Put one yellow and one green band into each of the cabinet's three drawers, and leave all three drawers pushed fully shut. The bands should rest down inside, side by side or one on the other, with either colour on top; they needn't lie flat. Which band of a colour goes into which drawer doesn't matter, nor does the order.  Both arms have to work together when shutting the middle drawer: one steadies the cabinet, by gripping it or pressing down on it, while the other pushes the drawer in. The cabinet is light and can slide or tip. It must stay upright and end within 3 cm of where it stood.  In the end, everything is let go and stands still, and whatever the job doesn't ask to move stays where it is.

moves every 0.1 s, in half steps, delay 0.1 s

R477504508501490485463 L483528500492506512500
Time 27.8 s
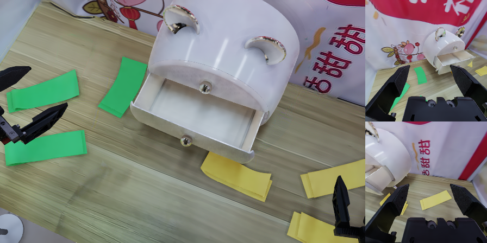C570 R572633272512528595599505486082e545645205 L454611303567526569573497431082e421625238

R457508516504482471463 L467556502484512525500
R426508525507470450475 L439588503477518543500
R407502532511464438493 L429600503476522550500
R393498533515460431500 L420610498473526555500
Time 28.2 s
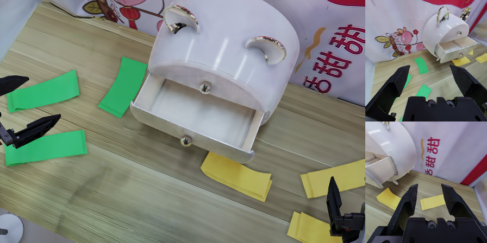C570 R564637274506527596599487497046e542645200 L448622303567544560567499426082e418620236

R388496531516460428500 L417610494473530555500
R386500525519460429500 L415612489472532557500
R385502519519460431500 L411614484472534557500
R385506513522460432500 L418612479472538557500
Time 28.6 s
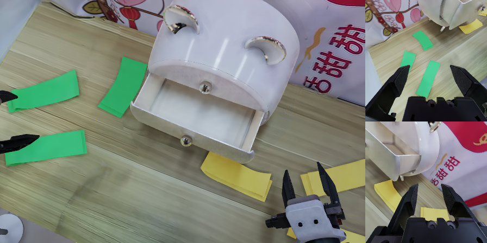C570 R549638278496520598587452514045e540644193 L436639302558570542555504416082e416613238

R386506508522462432500 L426608478473542555500e509476554
R389512505524462433500 L450586480475536543500e512482549
R393512504525462435500 L468566484480530533500
R398514506528462436500 L486536492489516517500
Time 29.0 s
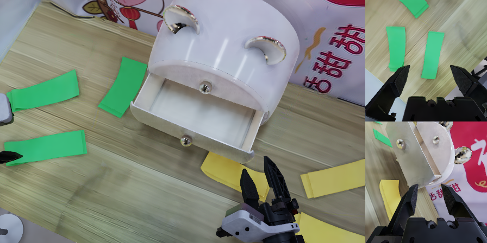C570 R530640280480513597556420522045e542643191 L425657299540590517532503405082e418609247

R403514508528462436500 L490516497495508510500
R416516514528464438500 L494500500
R428516518529466440500 L498494505
R449512519523474453500 L498492507e500482504
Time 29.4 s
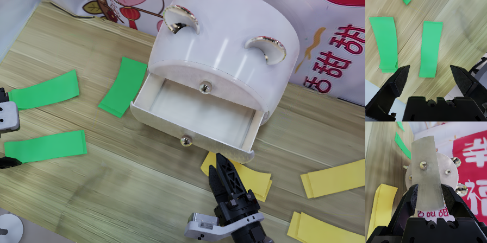C570 R513642283461508592512402514045e545643197 L423663297534593509526499403082e419610250

R468510516518480463500 L499492509e500480506
R485504510510490481500 L504494505
R495500504505496492500 L503500501
R498496501
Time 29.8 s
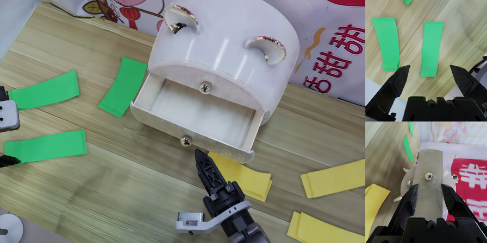C570 R508644285453509588491401505045e548643203 L423662297533594509525501403082e419608250

R499492503 L501498502
R501492502 L501498502
R501492502
R501492502
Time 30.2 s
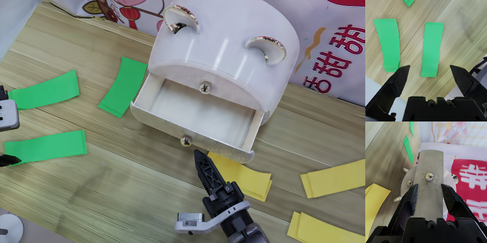C570 R507645285452509587490401505045e548643203 L423662298534594510526501403082e419608250

R501494502
R501494502
R501494502
R500496500
hold
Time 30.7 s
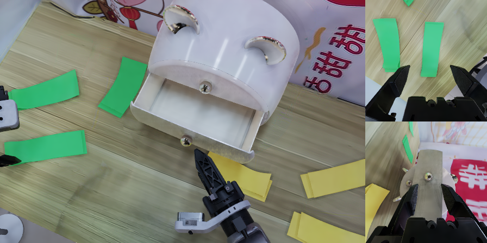C570 R507644285452508588490401504045e548643203 L423662297534594510525501403082e419608250

hold
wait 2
R490504514 L506524500
R481506528499498498500 L513550500
R476512534 L514566497
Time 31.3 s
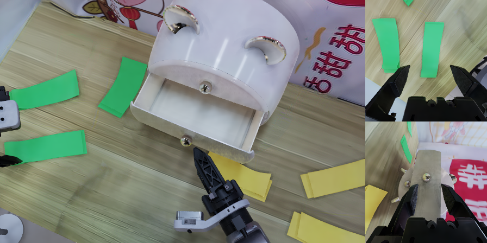C570 R506643287452507587491400503045e547643204 L424664298534593511526502403082e419609250

R481518530 L510570492
R484516527 L504556492
R488514526 L500542494
R493512515497500499463 L496534495
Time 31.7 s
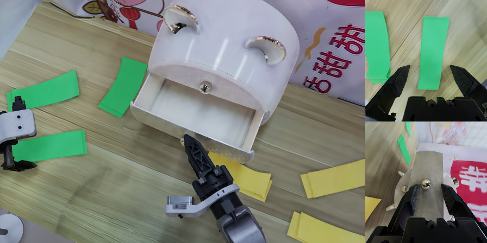C570 R503644292451507587491400503045e545644210 L426674298535593511526502403082e421615251

R496510508497500499463 L499532496
R498506501499500498476 L499522498
R498500501500500500490 L499512496
R498500501500500500490 L500510494496500500460
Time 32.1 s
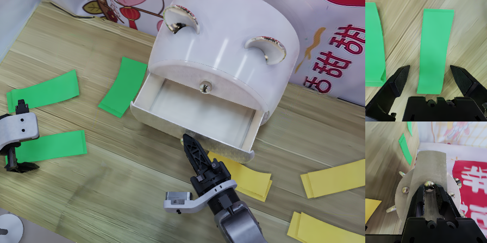C570 R502645293452508587490401504019e544645212 L426677298534593511526502403082e422618252

R498500501500500500490 L500510494496500500460
L500510494496500500460
L504510492496500501460
L504510492496500501460
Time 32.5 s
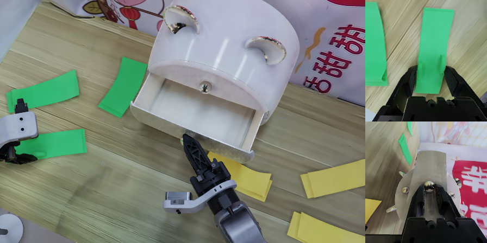C570 R502645293452508587490401504019e544645212 L426677298534593511526502403051e422618253

L501510491496500501460
R490500480 L501510491
R483500459 L501510491
R480498452 L501510491
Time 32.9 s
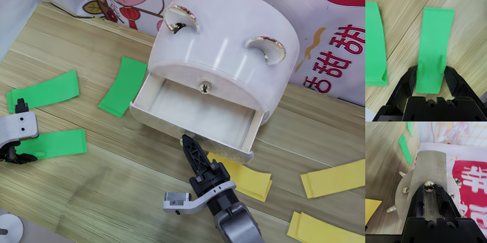C570 R502645292452508587490401504019e544645211 L426677298534593511526502403051e422618253

R481498456 L501510491
R488500473 L501484491
R492500484 L501460491
R495500493501498497527 L523424511498496488490
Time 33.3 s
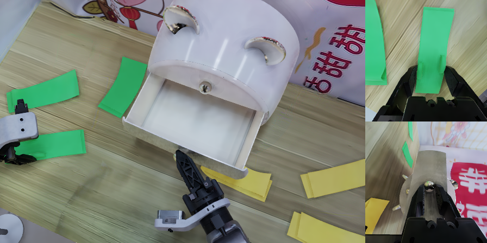C570 R499645286452508588491401504019e543645205 L425677297532594509526500403051e422617252

R497500492499498498527 L550396543505494473490
R509500478501498502520 L571390555506492466490
R521500460500500504500 L580392556506490466490
R540498451500506530500 L587392555507490467490
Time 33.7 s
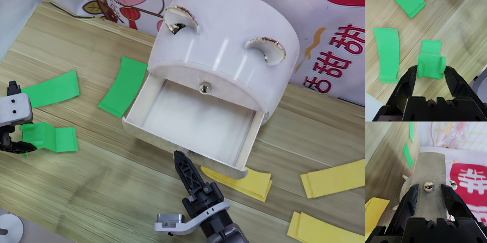C570 R500645284452509587490401504044e543645203 L432662302543590510530497405051e420611253

R549492454501510555500 L588392553507490467490
R564496459499514573537 L588392546507492467490e512462526
R570500465499518577537 L586390543507494467490e512460526
R582506474492522577525 L586392530506496470490
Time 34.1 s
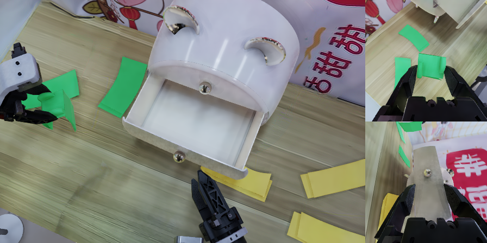C570 R508645276457494590520402504066e545642192 L446644311558580517534495406051e422606257

R589508480491526578507 L586394524504498471490
R594512484487530575500 L587394510503500473490
R598514487487534575500 L589394503502502476490
R601518490486536571500 L593408485499508481490
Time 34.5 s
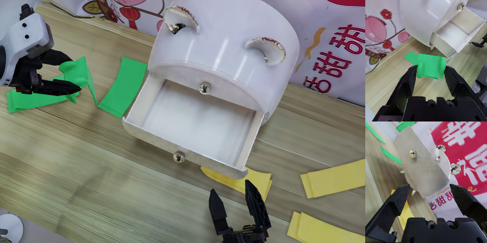C570 R522646272476484596561421502081e545639186 L461625315570568520534492406051e425601262

R602520492484538572500 L598414477498512484490
R599522497483542570500 L608440464495516493490
R598524500483544570500 L614456458494516500490
R596528505483544568500 L614486458495516510490
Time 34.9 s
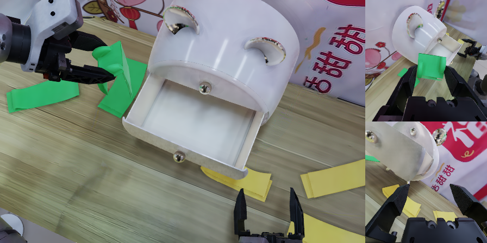C570 R538649272505488599587452490081e543639184 L480610311578561514525489404051e430599268

R593528508484544566500 L609502462495516517490
R588532512483546564500 L588512474497512516490
R585534516482548562500 L567514484499508513490
R580538515480550561500 L533510496501502508490
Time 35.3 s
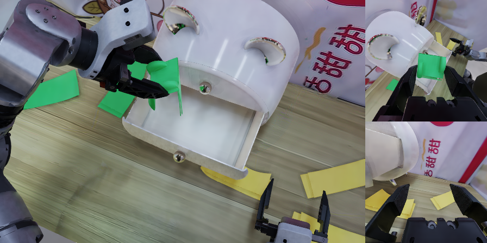C570 R553653274533504594594487467081e539642186 L498611304574567503516487402051e440598276

R576542515477550560500 L515498501
R566542512471552555500 L505490502506500500490e497484497
R559542510466552553500 L507486502508500497490e494484496
R549538505458552548500 L508484497505504496490
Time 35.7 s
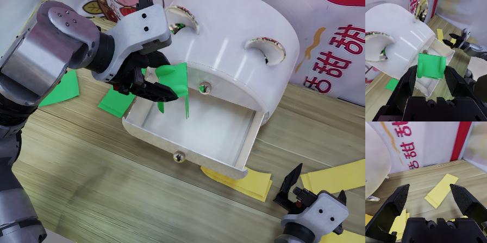C570 R565658279555529578579512440081e536646198 L500613305571570504518487402051e442598277

R545538500453550545500 L508486497503504497490
R534536494447546541500 L504486500
R527538488444544538500 L501492502
R513534484452534531500 L501496502
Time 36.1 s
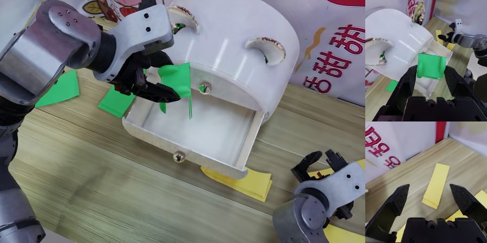C570 R572660282563556553556514418081e534647217 L501612304572569503516488402051e442597277

R507530485460526525500
R501522487475514513500
R499512496489504506500
R497504499
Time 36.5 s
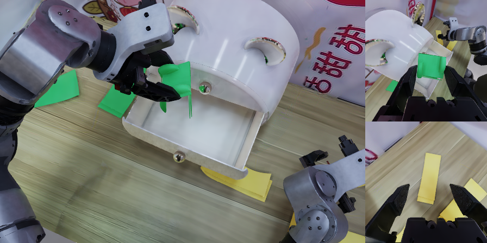C570 R575664280560576525538500408081e533642230 L501611304572569504516489402051e442596277

R497500503
R498498505
R496496508
R498496505
R498496505
